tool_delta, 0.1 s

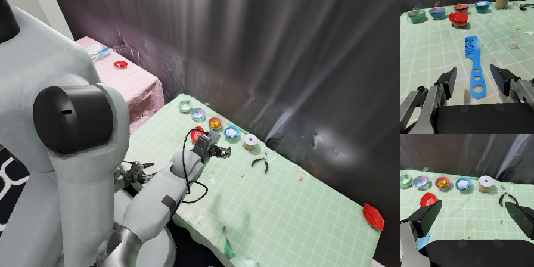R 81 787 572, 43 59 68, 84 2 -54, 100. L -208 965 551, 64 50 58, 67 0 -74, 55. Camera 1009, 0 78 62, 100 0 0

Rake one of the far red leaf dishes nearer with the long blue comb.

L498505494498500502499
